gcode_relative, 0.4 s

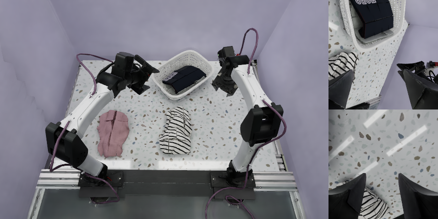R 381 -271 186, 31 -25 -92, -61 -80 2, 55. L 385 72 276, 67 -41 -62, 41 -50 77, 86. Camera -163 11 970, 49 0 -87, 1 -100 0

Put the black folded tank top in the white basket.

T1 G91 G1 X0.0 Y0.0 Z0.0 A0.0 B0.0 C0.0 S56.2
T2 G91 G1 X0.1 Y-0.6 Z0.5 A-0.3 B-0.1 C-0.5 S86.2
